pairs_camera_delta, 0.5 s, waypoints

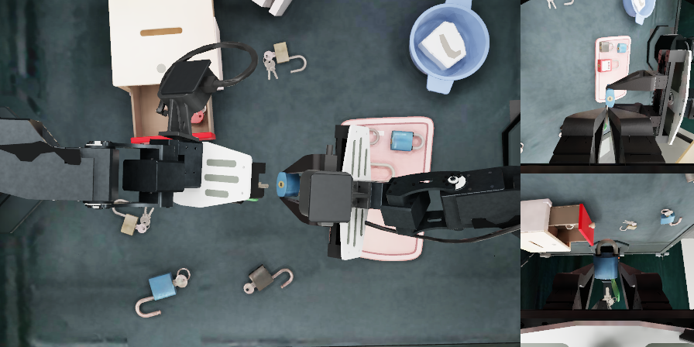R 36 16 684, -79 -6 62, -6 100 2, 29. L -12 6 636, 61 2 79, 79 5 -61, 1. Camera 869, 0 2 -100

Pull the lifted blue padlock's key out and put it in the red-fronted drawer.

R: position x=+0 y=+0 z=+0 rotation rx=+0.0 ry=+0.0 rz=+0.1 grip=-29 | L: position x=-5 y=+0 z=-11 rotation rx=+0.0 ry=+0.7 rz=+0.2 grip=-1
